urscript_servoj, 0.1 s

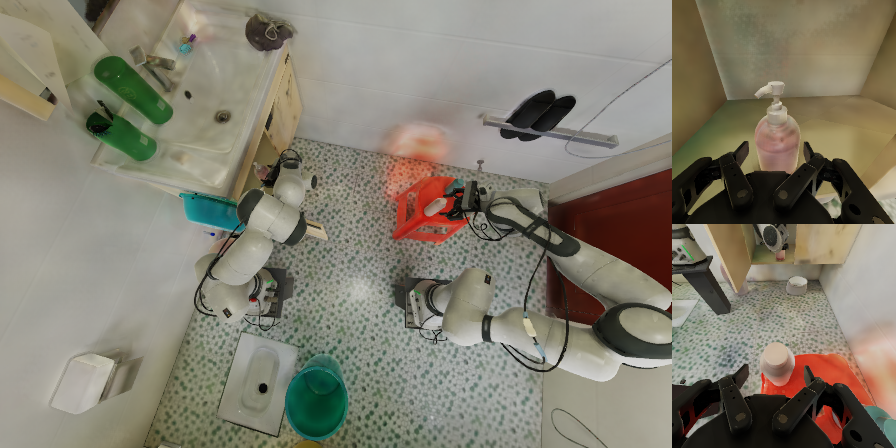R joints 66 -46 -95 -151 -12 144 -94, 422 -448 564, 16 63 -76, 97 -24 0, 89. L joints -51 54 36 -113 57 132 -147, 595 474 454, 28 89 -37, 95 -30 0, 89. Camera 72 -1 1550, 23 5 -97, 7 -100 -3
servoj([1.1468, -0.8011, -1.6648, -2.6275, -0.2034, 2.5075, -1.6389]) # right
rq_move(0) # right
servoj([-0.8823, 0.9372, 0.6343, -1.9698, 0.9932, 2.3037, -2.5707]) # left
rq_move(0) # left

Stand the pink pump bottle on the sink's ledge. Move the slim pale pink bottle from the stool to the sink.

servoj([1.2160, -0.7946, -1.7247, -2.6357, -0.2110, 2.5706, -1.6364]) # right
rq_move(12) # right
servoj([-0.8598, 0.9604, 0.6433, -1.9571, 1.0076, 2.3313, -2.5782]) # left
rq_move(13) # left
